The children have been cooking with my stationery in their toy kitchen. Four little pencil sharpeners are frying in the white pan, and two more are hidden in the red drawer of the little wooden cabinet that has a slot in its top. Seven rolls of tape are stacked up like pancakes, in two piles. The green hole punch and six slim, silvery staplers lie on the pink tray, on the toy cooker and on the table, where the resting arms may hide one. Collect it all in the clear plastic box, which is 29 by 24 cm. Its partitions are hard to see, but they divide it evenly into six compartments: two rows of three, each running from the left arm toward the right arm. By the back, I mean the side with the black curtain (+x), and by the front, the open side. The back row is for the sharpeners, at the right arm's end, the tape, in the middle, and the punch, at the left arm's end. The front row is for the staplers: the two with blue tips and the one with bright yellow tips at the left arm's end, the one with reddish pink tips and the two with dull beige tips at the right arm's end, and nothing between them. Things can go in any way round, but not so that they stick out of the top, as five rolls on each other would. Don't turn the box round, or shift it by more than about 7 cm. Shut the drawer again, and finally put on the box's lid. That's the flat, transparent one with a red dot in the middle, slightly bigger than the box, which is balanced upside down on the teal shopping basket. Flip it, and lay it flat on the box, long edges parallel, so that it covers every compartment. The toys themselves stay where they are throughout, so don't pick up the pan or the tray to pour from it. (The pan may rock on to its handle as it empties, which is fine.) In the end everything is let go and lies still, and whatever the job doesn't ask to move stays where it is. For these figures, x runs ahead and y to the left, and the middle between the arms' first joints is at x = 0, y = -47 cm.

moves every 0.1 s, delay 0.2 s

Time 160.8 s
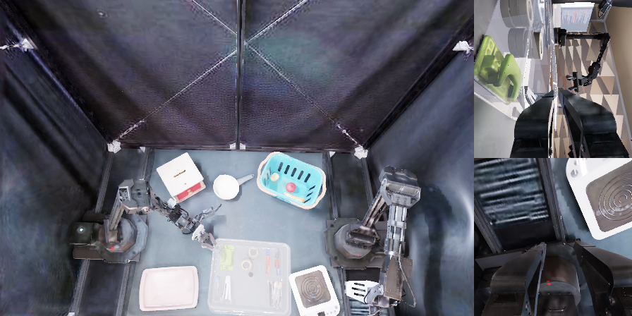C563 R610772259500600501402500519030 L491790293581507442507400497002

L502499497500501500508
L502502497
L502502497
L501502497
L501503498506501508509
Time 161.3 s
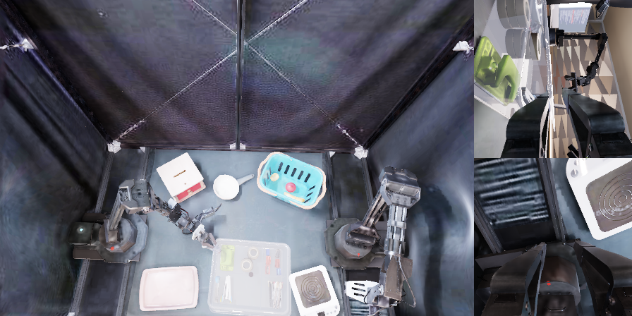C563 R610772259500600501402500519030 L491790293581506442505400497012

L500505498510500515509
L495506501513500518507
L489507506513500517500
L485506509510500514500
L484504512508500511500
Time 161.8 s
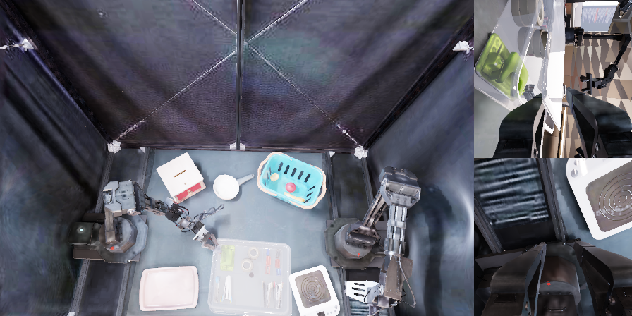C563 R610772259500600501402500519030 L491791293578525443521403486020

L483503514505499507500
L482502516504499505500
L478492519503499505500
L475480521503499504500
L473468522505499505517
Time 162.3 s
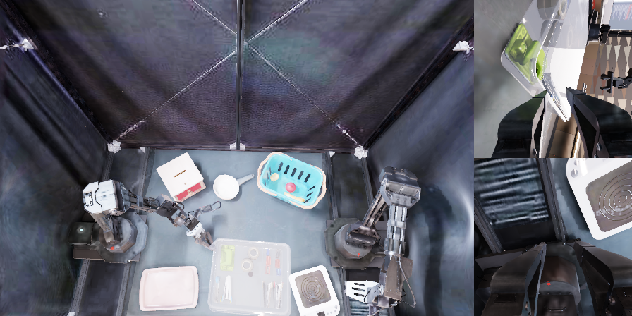C563 R610772259500600501402500519030 L484792296573541445534409477021

L471463522506499507517
L477468518507500506521
L483475515507500505513
L493485510505500503507
L499491507503500500500
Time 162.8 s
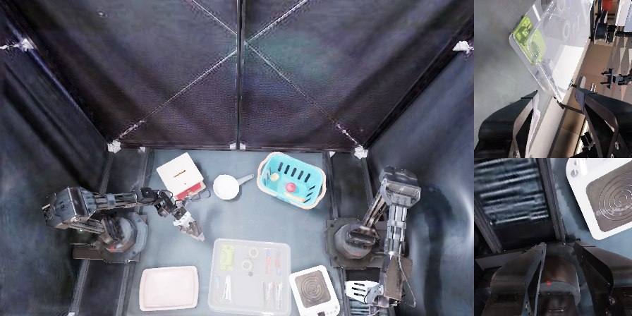C563 R610772259500600501402500519030 L472780304569551448543414472046

L502496505
L503496505
L504496505
L504496505
L503497504
L502498503
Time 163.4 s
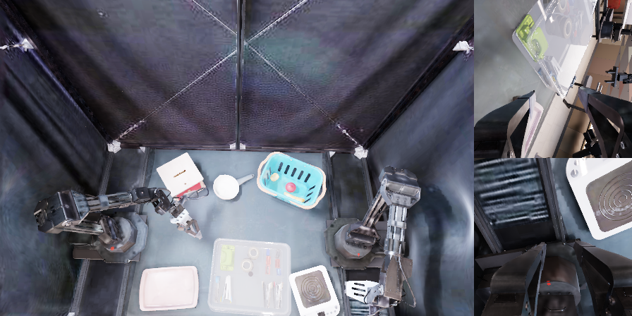C563 R610772259500600501402500519030 L471778305567554450544416469049

L501498501
L501499501
hold
hold
hold
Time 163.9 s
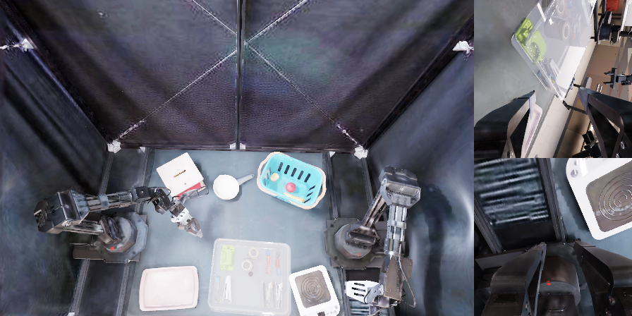C563 R610772259500600501402500519030 L471777306568554450544416469050

hold
hold
hold
hold
hold
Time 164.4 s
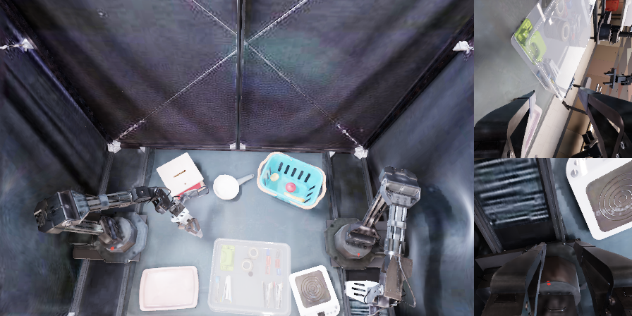C563 R610772259500600501402500519030 L471777306568554450544416469049

hold
hold
hold
hold
hold
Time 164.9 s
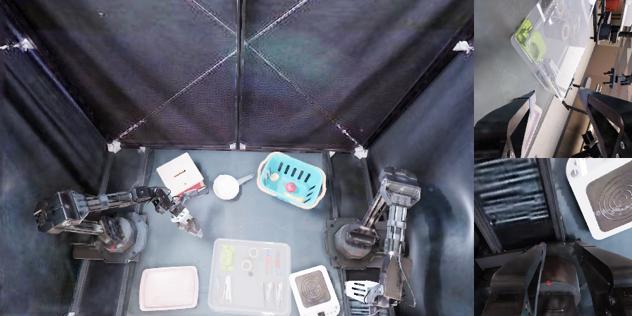C563 R610772259500600501402500519030 L471777306568554450544416469049

done
